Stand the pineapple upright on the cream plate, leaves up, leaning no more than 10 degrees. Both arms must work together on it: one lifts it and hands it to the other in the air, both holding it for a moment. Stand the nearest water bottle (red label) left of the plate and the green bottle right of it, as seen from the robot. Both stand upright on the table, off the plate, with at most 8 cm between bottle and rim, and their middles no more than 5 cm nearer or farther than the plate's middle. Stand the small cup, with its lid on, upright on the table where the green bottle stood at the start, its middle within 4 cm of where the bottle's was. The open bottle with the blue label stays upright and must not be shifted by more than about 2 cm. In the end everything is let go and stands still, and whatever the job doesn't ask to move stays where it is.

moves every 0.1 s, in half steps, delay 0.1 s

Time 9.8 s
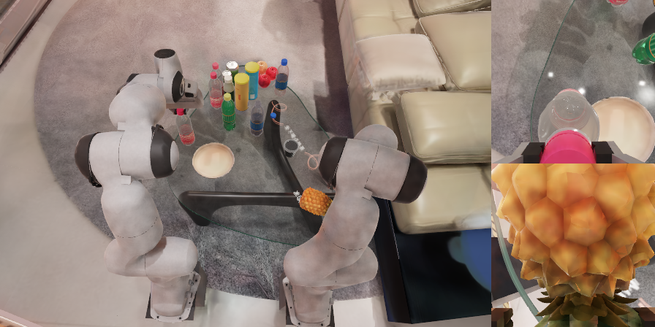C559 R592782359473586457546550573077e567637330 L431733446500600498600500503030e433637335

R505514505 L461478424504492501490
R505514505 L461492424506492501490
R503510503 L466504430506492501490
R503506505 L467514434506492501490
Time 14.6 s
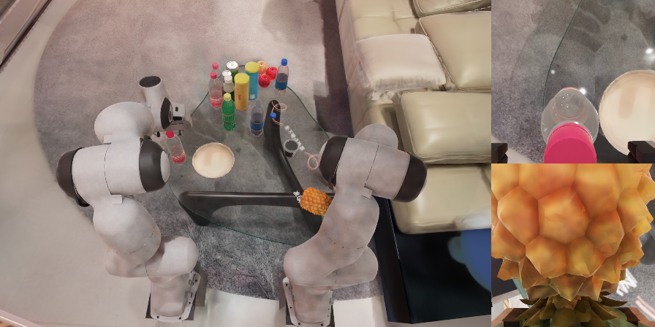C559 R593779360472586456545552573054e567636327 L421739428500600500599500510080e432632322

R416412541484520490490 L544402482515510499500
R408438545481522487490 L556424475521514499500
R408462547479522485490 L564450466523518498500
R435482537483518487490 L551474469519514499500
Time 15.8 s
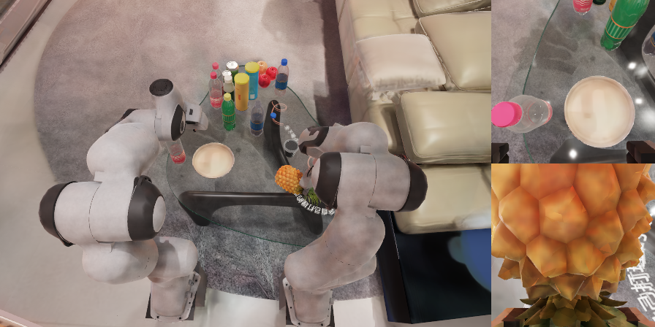C559 R559761373465577447567560543053e561633320 L442723420504597525599499488078e434629298

R433496547480518489490 L560480465524514494500
R428496548478520488490 L562478466525514492500
R417492552476524488490 L571478464529516493500
R433498545482518489490 L557482469522512493500
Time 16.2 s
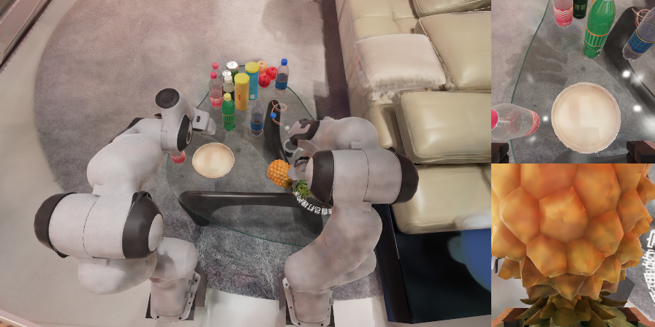C559 R549758379462574445573561532053e558634323 L451721416507593535598500480078e434629292

R431498547480518489490 L555482468520512493500
R426496548478520488490 L550482471520512493500
R415494551476524490490 L555480470523514491500
R431498545482518491490 L546484474518510492500
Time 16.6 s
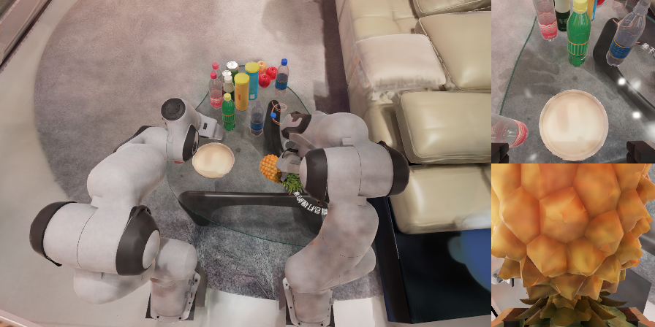C559 R539756384458571443577561520053e555636327 L458719413511590543596501473078e433629287

R427498546480518489490 L530488479512506493500
R424498547478520488490 L516490485508502494500
R413494551476522488490 L510492492505500495500
R429498544480516491490 L510492494505500495500
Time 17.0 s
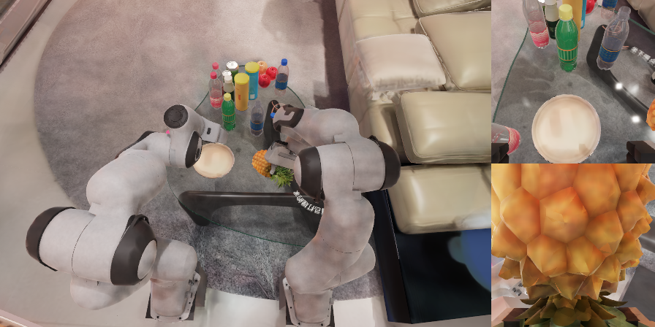C559 R529753389455568442580560507053e553637330 L461718411512588545596502471078e433630284

R425498543480516491490 L509492496505500495500
R421498546478520490490 L507494496503500495500
R411496550476524488490 L505496495
R428500542480518489490 L503498497
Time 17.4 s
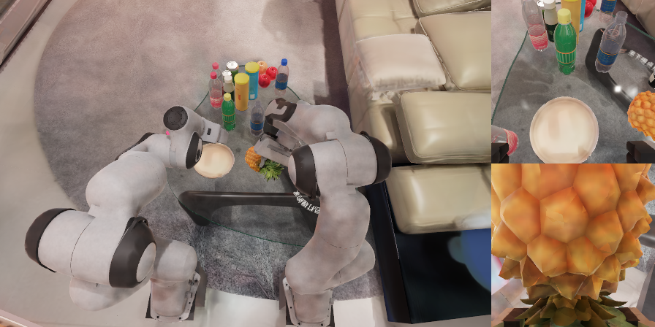C559 R519751394451564441582558494053e550639333 L462717410514587547596500471078e432630283

R425500543480516489490
R419498544478518490490
R409496550476522490490
R426500541480518491490
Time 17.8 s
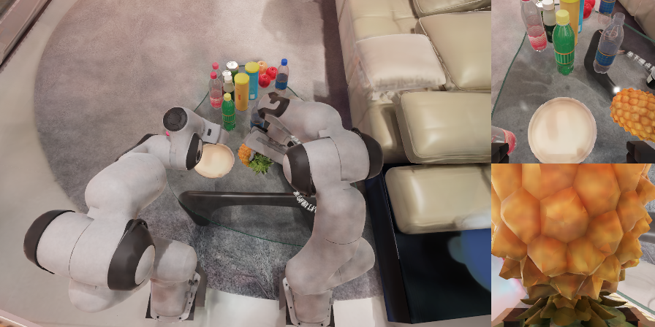C559 R508748399447561441582554482053e547642336 L462717410514587547596500471078e432630283

R423502543480518491490
R419500544478518490490
R407496549476522490490
R424500541480516491490
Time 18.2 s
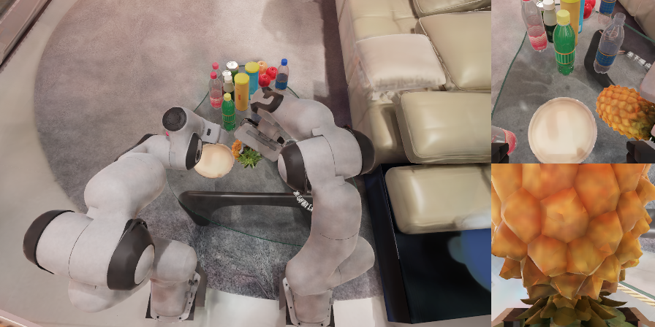C559 R498746404443558442581550470053e545644340 L462717410515587547596500471078e432630283

R420500540480516491490
R417500543478518490490
R406498547476522490490
R424502539480516491490
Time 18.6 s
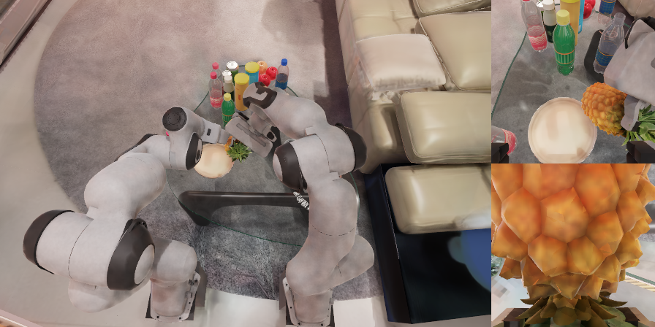C559 R488744409439555444579545459053e542647342 L462717410515587547596500471078e432630283

R420502540480516491490
R420502540478518490490
R418500541478518490490
R422502538480516491490
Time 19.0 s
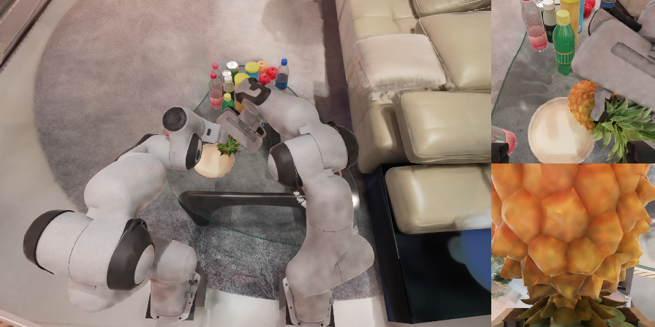C559 R478741414435553445576539448053e540650345 L462717410515587547596500471078e432630283

R441508529485512494490
R449510524487510495490
R455512522487510495490
R455510522487510493490
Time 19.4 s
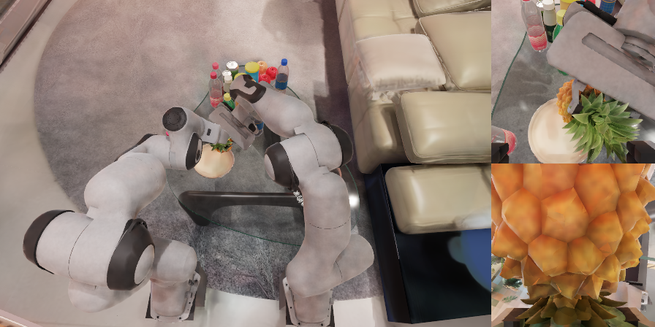C559 R472740417433551446574535443053e538652347 L462717410515587547596500471078e432630283

R456510520489508493490
R458512518489508493490
R461512517491506496490
R463514518491508496490
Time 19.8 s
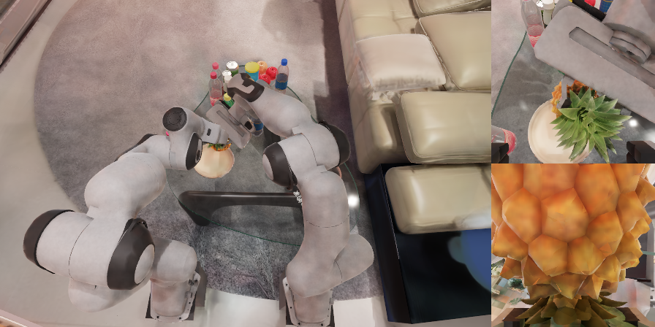C559 R469739419432550446572533439053e537653348 L462717410515587547596500471078e432630283

R463514518491508496490
R466514514493506496490
R470516511493504494490
R475516510495504495490
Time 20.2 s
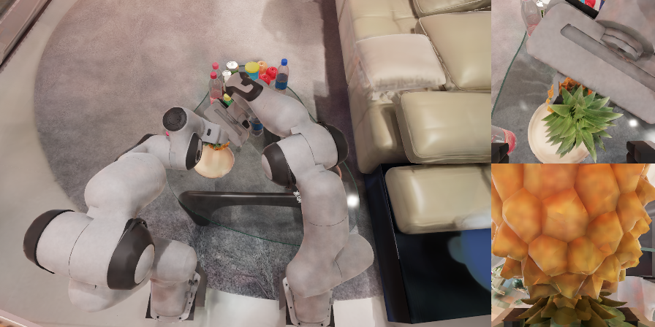C559 R467739420431549447571531437053e536654349 L462717410515587547596500471078e432630283

R477518509495504495490
R480518507495502497490
R480518507495502497490
R480516505
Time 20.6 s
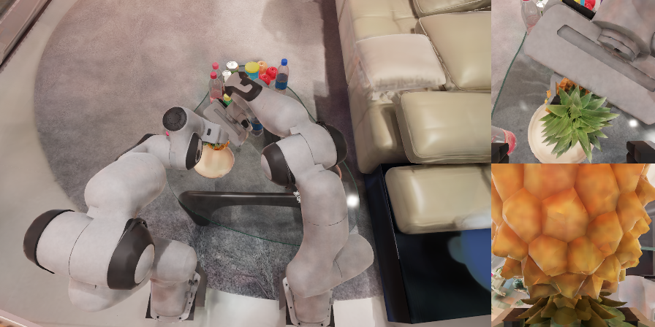C559 R465739420432549446571530436053e536655350 L462717410515587547596500471078e432630283

R486512505
R493506504
R499500504
R501496502
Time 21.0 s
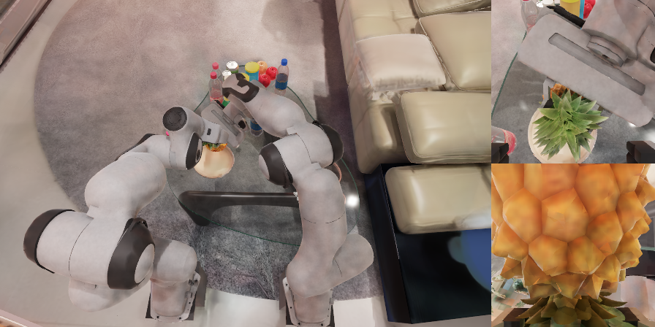C559 R463741421432549446571528436053e535657351 L462717410515587547596500471078e432630283

R502496500
R502498499
R503498497
R503498497
R503498497
R503498497
R503498497
R503498497
R503498497 L501518511
R503498497 L503538521
R503498497 L505550528
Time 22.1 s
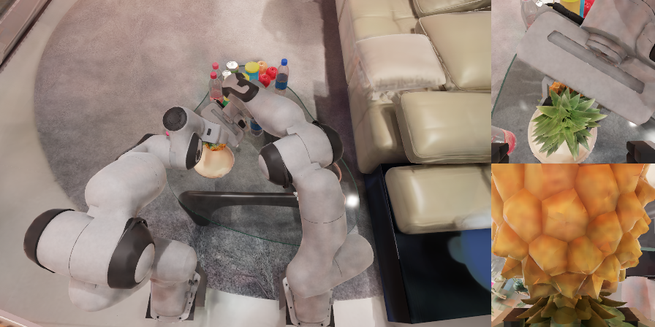C559 R463741421432549446571528436053e535657351 L462718411514587547596500471078e432630285

R503498497 L507556531
R503498497 L507550531
L508538527
L507528522
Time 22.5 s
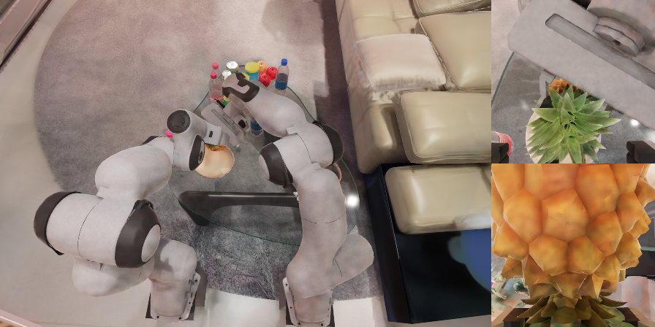C559 R464741421432549446571528436053e535657351 L462726414514588546596500471078e434629293

L508522518
L506518516
L507516514
L507516514
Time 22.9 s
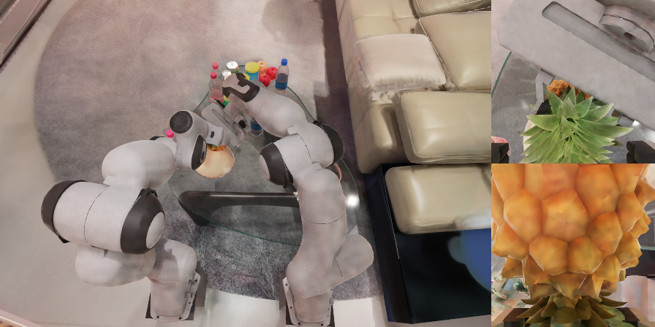C559 R464741421432549446571528435053e535657351 L463729416514588546596501471078e435629298

L507518514
L505514512
L504510509
L503504505
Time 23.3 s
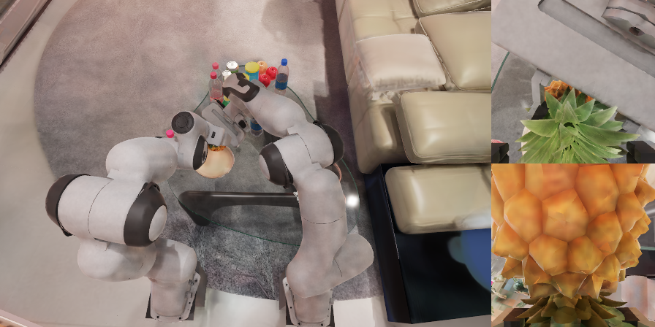C559 R464741421432549446571528435053e535657351 L463731418514588546596501471078e435629301

L503500503
L503498503
hold
hold
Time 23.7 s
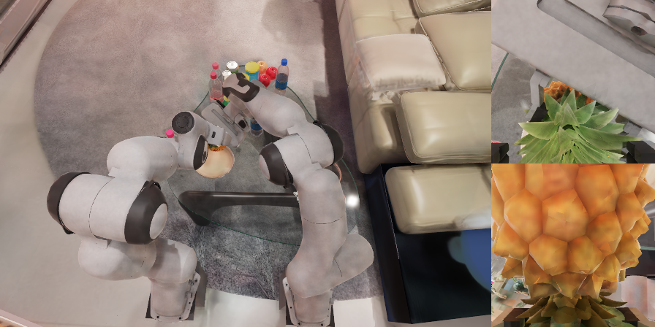C559 R464741421432549446571528436053e535657351 L464731418514587546596500471078e435629302

hold
hold
hold
hold
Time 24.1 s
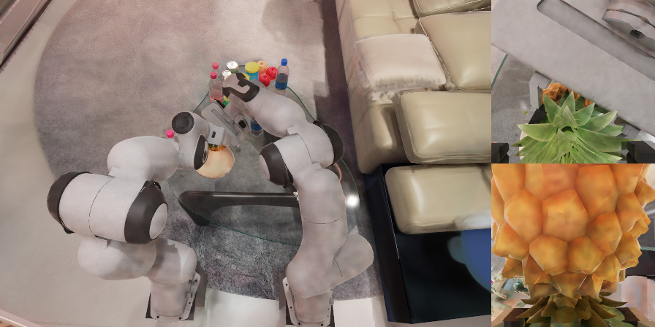C559 R464741421432549446571528436053e535657351 L464731418514587547596500471078e435629302

hold
L500500500500500500460
L500500500500500500460
L500500500500500500460
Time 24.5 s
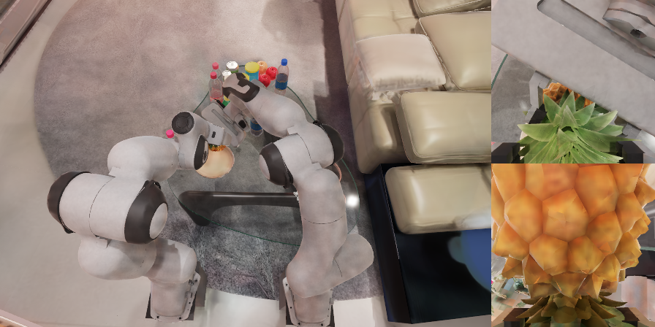C559 R464741421431549446571529436053e535657351 L464731418515587547596500471042e435629302

L498500500500500500460
L498500500500500500460
L498500500500500500460
L498500500500500500460
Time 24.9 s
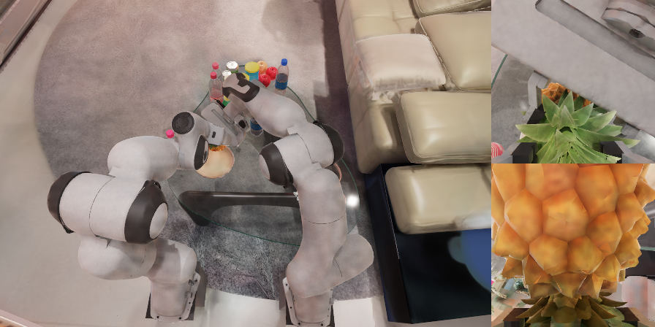C559 R464741421431549446571529436053e535657351 L464731418515587547596500471041e435629302

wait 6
R500502500500500500525
R500502500500500500525
R500502500500500500524
R500502500500500500506
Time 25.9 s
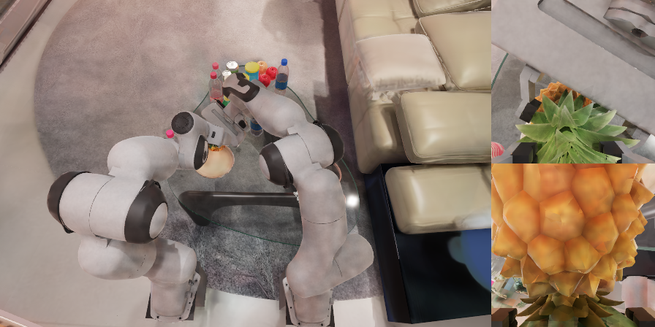C559 R464741421431549446571529436078e535657351 L463732418514587547596500471041e435629302

L504498499
L505498497
L505498497
R519486515 L505498497
R540472530 L504498499
R547466536 L504498499
R563454538 L502498499
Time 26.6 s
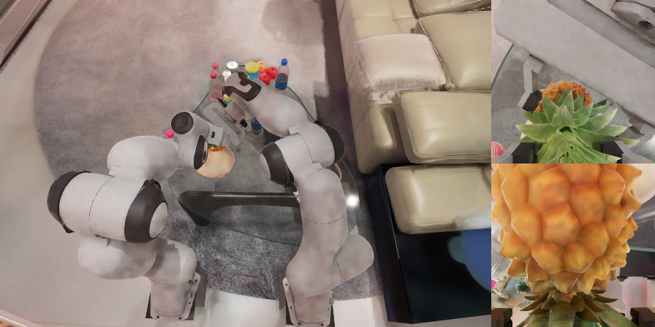C559 R467739424431549447570529435078e537657351 L463732418515587547596500471041e435629302

R571450536
R578446534
R562454524
R566460508505498489500
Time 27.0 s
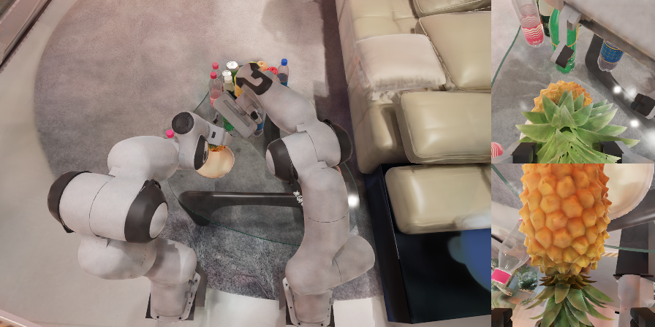C559 R478733430430549448570530435078e540656352 L464732418515587547596500471041e435629302

R572466491509498482500
R583464479512500476500
R568466476509502480500
R571472462511504480500 L499498506491500504490
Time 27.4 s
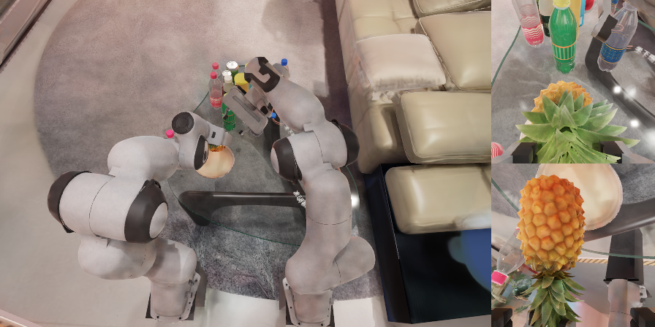C559 R488730430435557450573527437078e543652349 L464732418515587547596500471041e435629302

R574480452514506477500 L497496512482500506490
R582486444515506475500 L496496517473500508490
R566488448514506479500 L493494519475498508490
R569486447515506479500 L492498523473498510490
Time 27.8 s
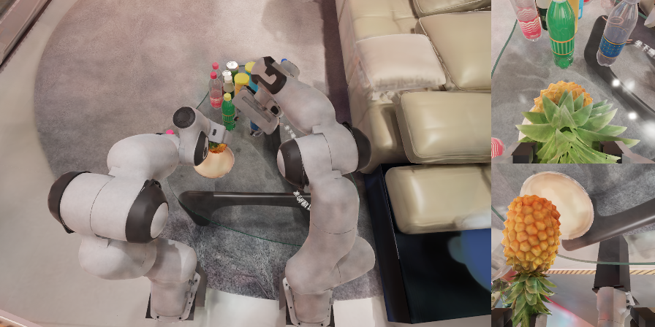C559 R500728425441566454574523437078e547645341 L464731419513591539595499470041e436629303

R571486446515504479500 L492504523470498511490
R580486442518504476500 L492508525468498513490
R566486448515504481500 L492510525472498512490
R567486447515506481500 L491512527472496512490
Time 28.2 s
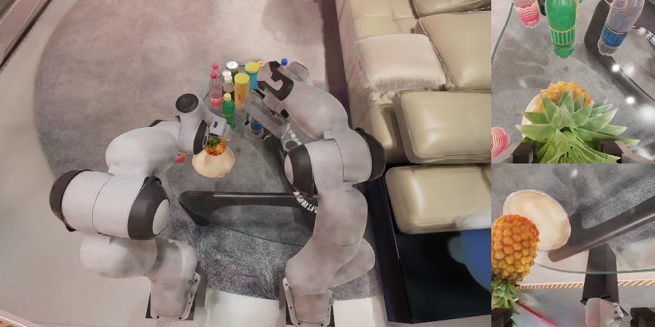C559 R510727419447575460575519437078e550639332 L464730420510596528595499469040e436629305

R571486446515506479500 L492514525468496513490
R580488444518506476500 L490514524466498514490
R565486452515506481500 L490512524472498512490
R566484450515508481500 L489514526474498512490
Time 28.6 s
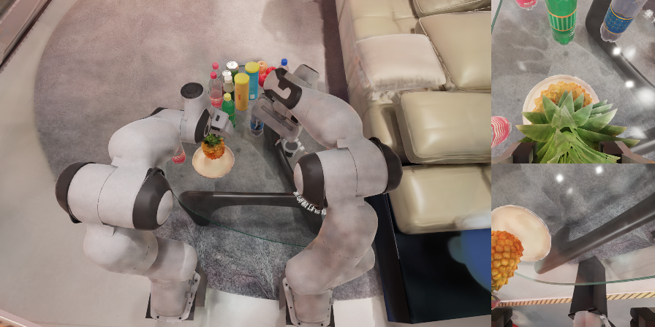C559 R521726413455582465577516438078e554634323 L464730421506599515595499469040e437630310

R570484449515508479500 L487518526474496512490
R579486446516508475500 L486520523472496514490
R565486452513508481500 L486518523477496511490
R568484451515510481500 L487534526483498510490
